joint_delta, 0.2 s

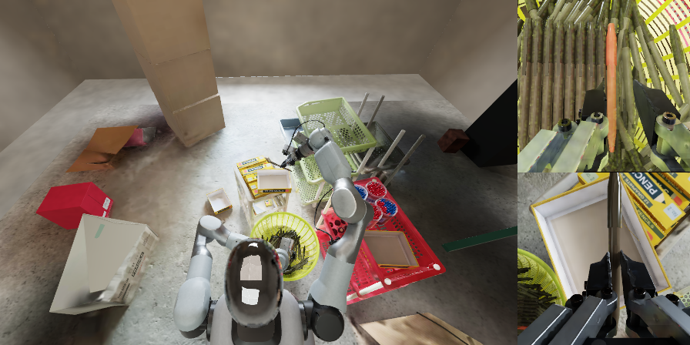R joints -113 -71 64 44 89 -22 -74, 684 -127 716, 19 52 -83, 94 -35 0, 9. L joints -14 -84 75 -111 -128 -5 -75, 333 -179 362, 41 -29 -86, -39 -91 12, 22. Camera -51 -17 1556, 63 2 -77, 0 -100 -2

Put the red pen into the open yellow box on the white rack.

R488498503506504504516491 L500500500500500500500499
